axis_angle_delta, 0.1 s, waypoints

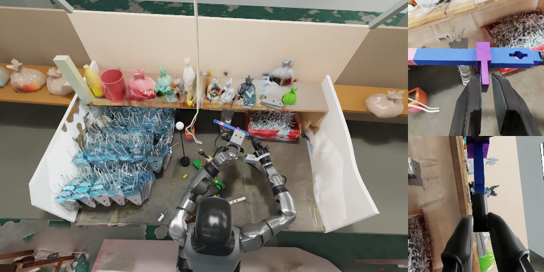R 444 -170 266, 86 45 24, -21 -11 97, 15. L 443 -84 278, 92 -20 -35, -27 -95 -18, 11. Camera -134 31 1120, 56 4 -83, 7 -100 1

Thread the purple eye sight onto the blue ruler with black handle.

right position: 0.0 0.0 0.0; rotation: 0.60 0.71 0.37 0.4; gripper: 0.0
left position: 0.0 -0.1 0.0; rotation: -0.95 0.30 0.03 0.1; gripper: 2.8
